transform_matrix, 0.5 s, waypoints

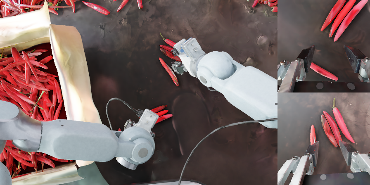R 451 -190 52, 34 20 -92, 52 -85 1, 43. L 226 -32 52, 20 -6 -98, -57 -82 -6, 57. Camera 167 -20 1242, 15 -2 -99, -11 -99 0
right matrix: 0.782 0.519 0.344 0.451 0.478 -0.854 0.204 -0.190 0.400 0.005 -0.917 0.052; gripper: 0.043
left matrix: 0.797 -0.570 0.200 0.226 -0.570 -0.819 -0.063 -0.032 0.200 -0.064 -0.978 0.052; gripper: 0.057

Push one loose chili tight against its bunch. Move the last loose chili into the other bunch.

right matrix: 0.801 0.466 0.374 0.413 0.424 -0.885 0.194 -0.176 0.422 0.003 -0.907 0.051; gripper: 0.044
left matrix: 0.990 0.011 0.138 0.193 -0.005 -0.993 0.117 -0.010 0.138 -0.117 -0.983 0.052; gripper: 0.058
